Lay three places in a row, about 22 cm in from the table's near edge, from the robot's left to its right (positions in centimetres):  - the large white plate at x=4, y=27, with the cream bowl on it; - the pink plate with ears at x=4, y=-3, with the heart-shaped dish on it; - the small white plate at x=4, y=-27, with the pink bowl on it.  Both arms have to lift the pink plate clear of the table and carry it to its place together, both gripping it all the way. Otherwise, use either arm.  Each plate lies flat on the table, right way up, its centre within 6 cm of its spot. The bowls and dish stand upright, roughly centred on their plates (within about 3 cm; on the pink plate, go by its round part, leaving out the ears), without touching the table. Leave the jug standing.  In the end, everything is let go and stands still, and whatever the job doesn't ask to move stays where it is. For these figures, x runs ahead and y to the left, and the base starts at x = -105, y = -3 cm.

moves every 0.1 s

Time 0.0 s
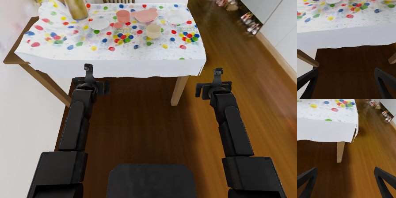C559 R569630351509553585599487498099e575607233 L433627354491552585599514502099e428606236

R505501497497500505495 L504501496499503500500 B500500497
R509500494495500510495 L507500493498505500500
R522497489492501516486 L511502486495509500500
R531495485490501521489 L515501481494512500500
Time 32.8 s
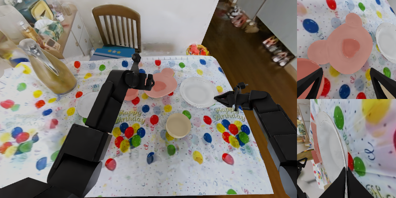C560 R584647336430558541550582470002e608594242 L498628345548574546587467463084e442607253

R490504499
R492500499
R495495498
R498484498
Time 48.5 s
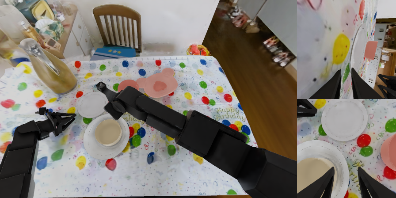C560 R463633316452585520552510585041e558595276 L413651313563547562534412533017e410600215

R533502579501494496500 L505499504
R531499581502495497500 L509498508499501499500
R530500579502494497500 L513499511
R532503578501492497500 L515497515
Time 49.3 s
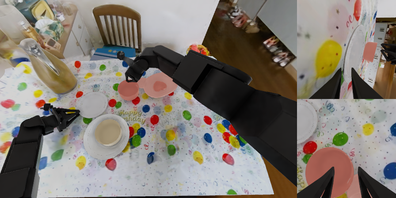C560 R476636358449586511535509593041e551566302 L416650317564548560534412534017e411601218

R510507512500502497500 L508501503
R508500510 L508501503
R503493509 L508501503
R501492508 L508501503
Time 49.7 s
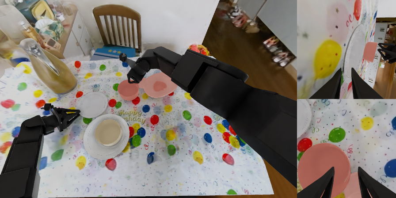C560 R478639359451587510536509593041e548565302 L417650317564548560534412534017e411601218

R501492508 L506500503
R501492508 L503500502
R501493506
R501497503
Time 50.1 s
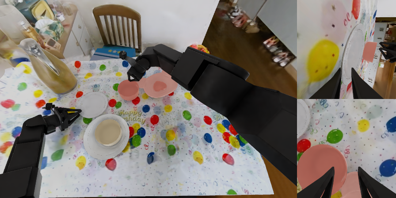C560 R478637360452587512536508593041e548564303 L418650318564547560534412533017e412602219

R500499501
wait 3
R497511500
R497511500e486494501 Le500500499
R499509498e489494502 Le501500499
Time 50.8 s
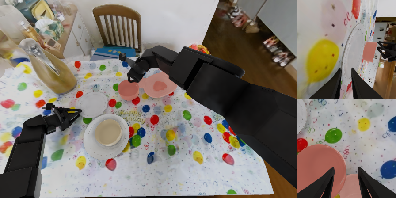C560 R477640360452587512536507593041e544562303 L418650318564547560534412533017e412602219

R501502499e498496502 Le501500499
R499511500
R500512500e478491500 Le500500499
R502514499 L499495499
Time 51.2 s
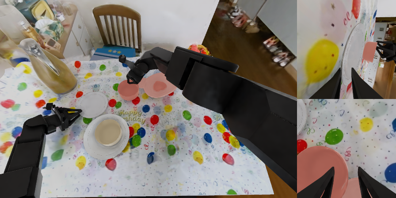C560 R476642360451586512536508593041e540560304 L419650318564547560533412534017e412602219

R503507501e493500500 L499495500e499503496
R504504503e498501501 L499496500e499503496
R493496500496505507500e502500502 L499500498e499503496
R497501497e499498502 L499501498e499503496
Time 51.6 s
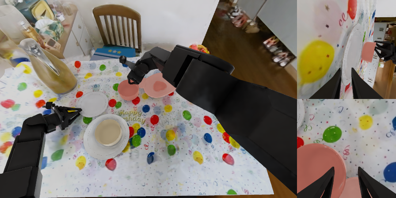C560 R477643360452587512535507593041e537559303 L419649319564547561534412533017e412602219

R498500498e499497503 L499501498e499503496
L498501497
R505503500501497497500 L499501497
R506501503 L499501498
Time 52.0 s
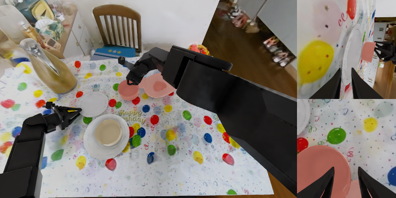C560 R477644360452587511534507594041e536558304 L419649319564547561534412533017e412602219

R504501504500503499500e506501502 L499501498
R494499498e508504502 L499501498
R491498495498500505500 L498501499
R502506495
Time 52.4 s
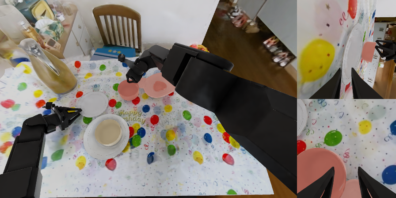C560 R476642361451586512535506593041e536558304 L419649318564547561534412533017e412602219

R504507497
R501504497
R500503497e504502502
R498501498
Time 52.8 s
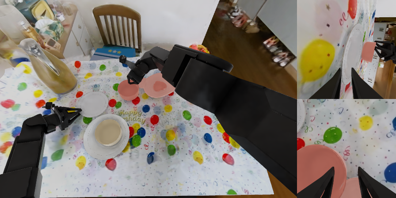C560 R477643361452587512536507593041e536559304 L419649318564547561534412533017e412602219

R498499500
hold
R499499501e503499503
R497498501e503499503
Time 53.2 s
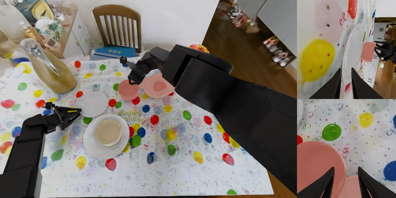C560 R478644361453587512535506593041e536559304 L419649318564547561534412533017e412602219

R494496500
R497499500e502497503
Re504498503
Re504498503
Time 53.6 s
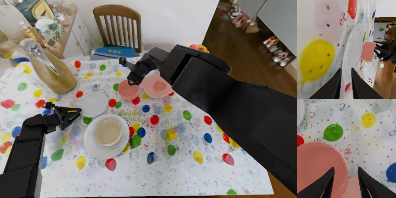C560 R477644360452587511535507593041e536559303 L419649318564547561534412533017e412602219

R498496502e505497504
R500498502e504496504
R501498502e504496504
R502499502e504496504
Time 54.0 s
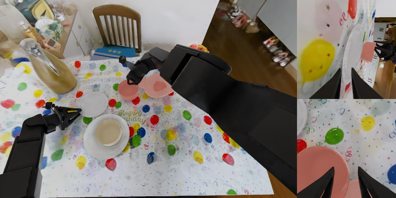C560 R476643360451587511536508593041e536559303 L419649318564547561534412533017e412602219

R503500502e505497504
R503500501e506498504
Re504498503
R504504499502498498500e504498503
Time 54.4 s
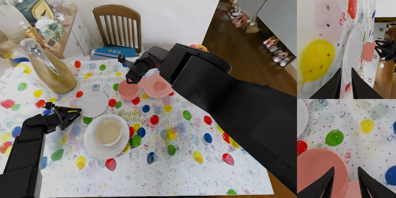C560 R475642361450586512535507593041e536559303 L419649318564547561534412533017e412602219

R504504499e504499503
R505504498
R505505498
R502504497
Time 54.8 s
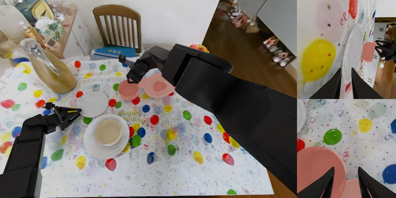C560 R476642361451586513535506594041e536559304 L419649318564547561534412533017e412602219

R499503497
R499502497
R500501498e502499502
R497499498
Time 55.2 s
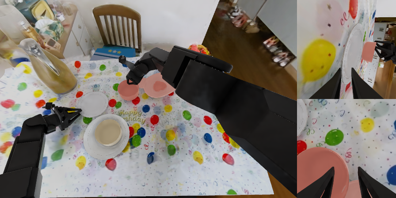C560 R476643360450586512535508593041e536559303 L419649318564547561534412533017e412602219

R503499501
R502498503
R500497502
R501498502e502498503
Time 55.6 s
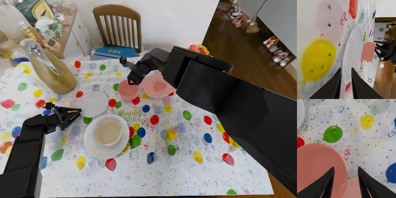C560 R477644360452587512535507593041e536559303 L419649318564547561534412533017e412602219

R497497500
R496495501
R496497500
R498498500
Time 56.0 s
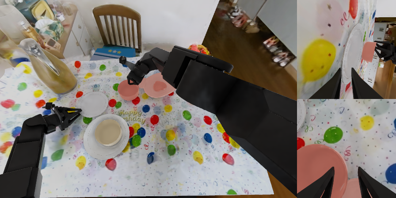C560 R477644360451586512535507593041e536559303 L419649318564547561534412533017e412602219

Re503498503
hold
hold
hold
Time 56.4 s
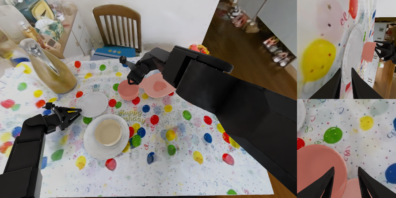C560 R477644360451586512535507593041e537559303 L419649318564547561534412533017e412602219

hold
R499500500e497499500 Le500500499
R499501500e497500500 Le500501498
R497499500e498500500 Le500502498
R495497501e499501501 Le500503498
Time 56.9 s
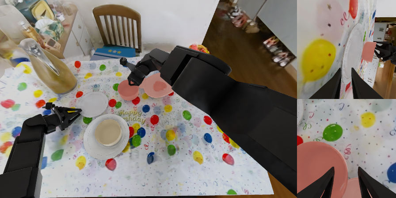C560 R477645360452587512535506593041e536560303 L419649318564547560534412533017e412602219

R497498502e500501502 Le500504497
R497498502e500501502 Le500505497
R498500502e500502502 Le499506497
R499501501e500502502 Le500506496
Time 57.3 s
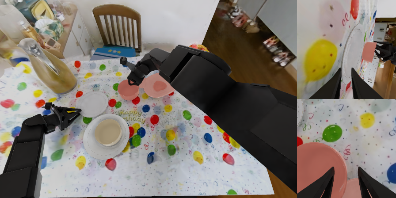C560 R477645360452587512536507593041e536560303 L418649318564547561534412534017e412602219

R498502501e500503502 Le499506496
R498501501e500502502 Le499505496
R498502500e500502502 Le499505496
R497501501e499503502 Le499506496
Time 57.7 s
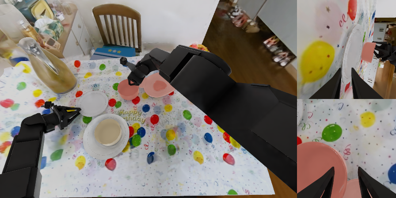C560 R477645360451587512536507593041e536560303 L418647319564547561534412533017e412602218

R498502501e499503502 Le499507496
R498502501e499503502 L500503498e499506495
R498502501e500503502 L500502498e499506495
R499503501e499503502 Le499506496
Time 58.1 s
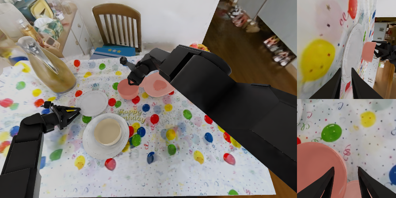C560 R477645360451586512536507593041e536560303 L419647318564548561534412533017e412602218

R498501500e499502502 Le499505498
Re499501502 Le499504498
Re499501502 Le499504498
Re499501502 Le499504498
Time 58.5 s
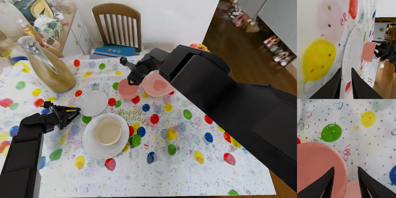C560 R478642360451586512536507593041e536557302 L419644318564547560534412533017e413599217

Re499501502 Le499504498
hold
hold
hold
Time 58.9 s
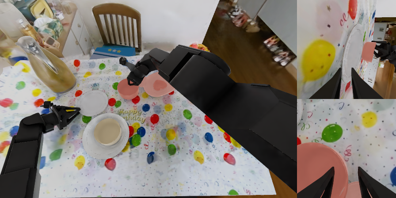C560 R477642359451586512536507593041e536557302 L419643318564547560534412533017e413599217

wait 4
L502503502
L503506503501499501500
R500500500500500500460 L503507502500499500482
R500501500500500500460 L503505500499500500482
R500501500500500500473 L500504501499500500494
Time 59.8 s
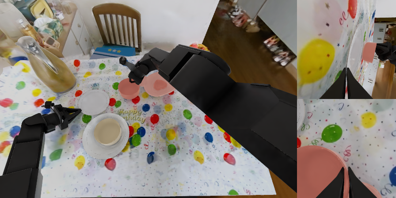C560 R477642360451586512536507593005e536557302 L420644318564547561534412532002e413599217

R500501500500500500494 L500503501
R501501500500500500495 L500503501
R501501500500500500495 L500503501
R501501500500500500495 L500503501
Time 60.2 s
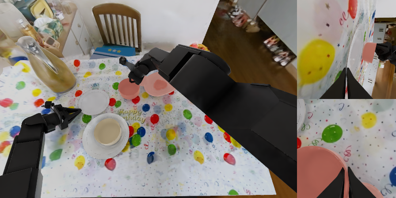C560 R477642360451586512535507593005e536557302 L420644319564547561534412533002e413599218

R501497500 L500498500
R501495500 L500496500
R501492500 L500493500
R501482500 L500482500
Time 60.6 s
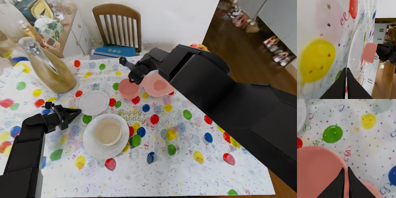C560 R476644360451586512535507593005e536560303 L419648319563548561534412534002e413602218

R501473500 L501471501
R501470500e545539487 L501467501
R501466500e548544486 L501464501e496499490
R497471504503501506495e539537488 L501468503505502502498e497502492
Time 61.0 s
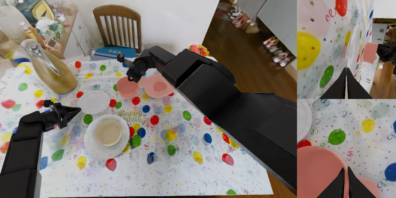C560 R476635360453587511536508593005e543563301 L421639320564548560533413536002e413599218

R502485503504499503495 L497486502504501501498
R498495500 L496496499
R498502497 L497497499
R500504496 L496497499
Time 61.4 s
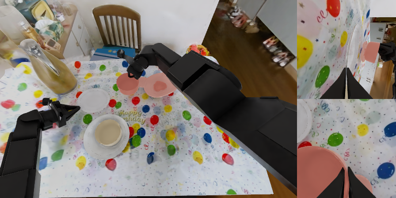C560 R476632362451586513535506594005e547566300 L421637320564548560533412534002e413599217

R501504496 L496497499
R500504496 L496497499
R502504498 L497497499
R502503500 L497497499
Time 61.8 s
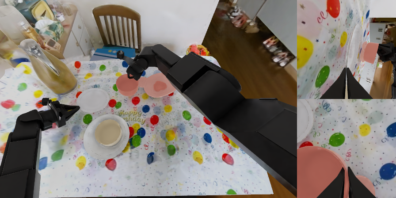C560 R476632361451586512535506594005e547567300 L420637320564547561533412534002e413599217

R502501501 L498498499
R503502500 L498498500
R502501501 L499498501
R501501500
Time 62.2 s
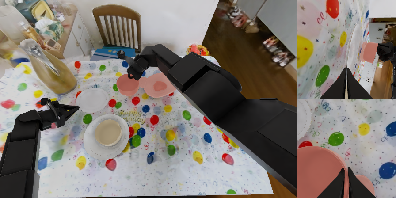C560 R476632361451586513535506593005e548567299 L420636320564547561534412533002e413598217

R500501500
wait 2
R510499497500503500495
R520497495500505500495
R536494491500508502496 L510498501
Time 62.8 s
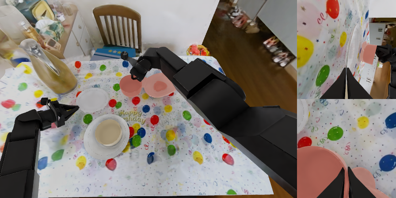C560 R483633359454588513540507591005e554573295 L420636320564548561534412534002e413598217

R547490491501511502495 L521494502500502500498
R553484491503512503495 L543489504501506500498
R556482488503513502496 L561488505501508500498
R557480488504513502495 L577487504501509499498
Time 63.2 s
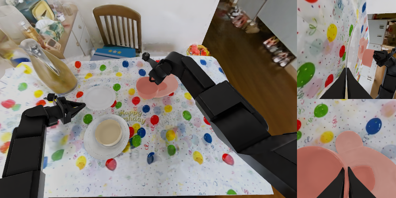C560 R506631354458588521557508582005e572587280 L432631321566549557536413532002e416600217

R556481487504513503495 L579485503501509499498
R558482487503513502496 L579485501501510499498
R560484486502513501495 L580486500502510498498
R560484487502514501495 L580488498502510498498
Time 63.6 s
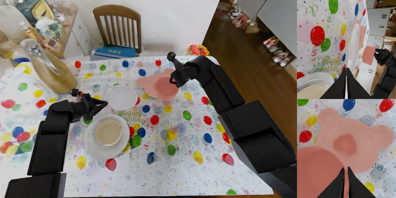C560 R531626348462587531573508568005e587592265 L458627320571549550540413529002e426604218

R560485486502514501495 L581488497502510498498
R560486485502514500495e538498467 L581488496502510498498
R562486486502514500495e539494469 L580489495502509498498
R564486486502513499495 L580491492502509498498
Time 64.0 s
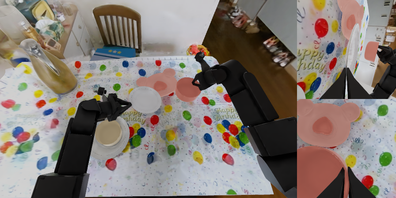C560 R556621343469587539585507552005e601591252 L485626317576549542543413525002e436607221

R562487486501514500495 L580493490501510498498
R560488484501513500496 L580494488501510498498
R561488485501513500495 L579495488502510498498
R562488486501514500495e531483472 L579498486501510498498
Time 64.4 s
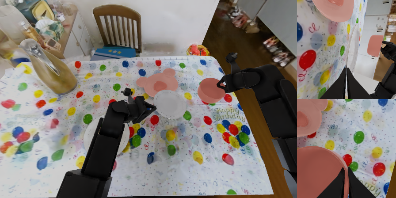C560 R581617337477587544594508533005e611588240 L511624312581548534545412518002e448609223

R559489486501514500495e530481475 L578502484500511498498
R551491487500511498495 L577506481499510498498e527501516
R541492490500509499495 L577508479499509499498e525500517
R526494494501506501496 L575511474499510500498
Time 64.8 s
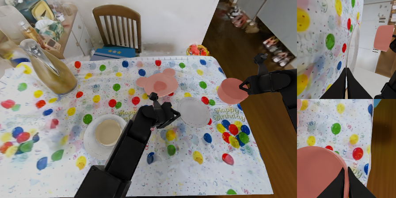C560 R600614332485587547598507519005e620582232 L536628305584548526546412514002e457609227

R520496495501504500495 L575512472499510499498
R510499497e509492496 L572516470500510499498
R503501499e508492499 L568521467499510500498e521497517
R500502499 L557523469498509500498e514497521
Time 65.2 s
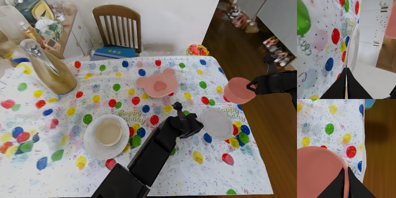C560 R605613331487587548599506515005e623580230 L560634295587547517546412510002e466609230

R496503499 L548523474500510501498
R496503499 L532522485500505501498
R496502499 L526519489500504500498
R497502499 L517515493e502498518
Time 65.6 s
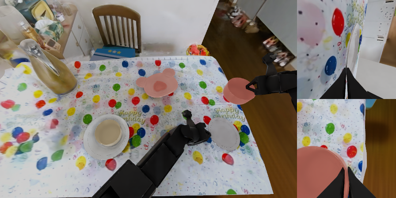C560 R605613331487587548599506516005e623579231 L569643290587547513546412509002e468608234

R498501500 L513514496e498498522
Re505494501 L507515496502504502498
Re506494501 L502517497
R502500499 L502515495499501503520
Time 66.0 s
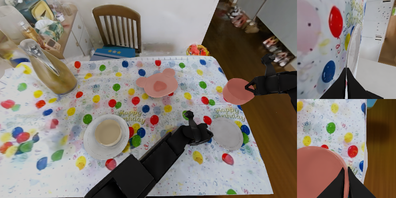C560 R604614331486587548598507516005e624578231 L571645290588545513545411507004e468607239

L501512495499501503520e498499508
L503506495500502502516e498499508
L502505496501503502500
L502505498
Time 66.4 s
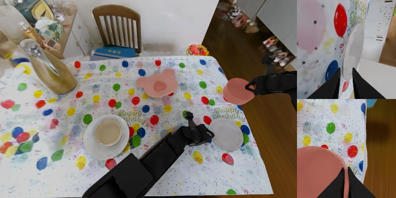C560 R604613331486587548598507516005e624578231 L571647290588546513545411508021e467607240

L502505497
L502504498
L502502499
L501502499
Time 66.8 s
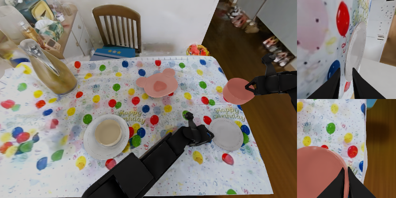C560 R604613331486587548599507516005e624578231 L571648289587547512546412508021e467607240

hold
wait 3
R499506489 L489498500
R498513479 L478497500
R496525459 L457494513502494504500
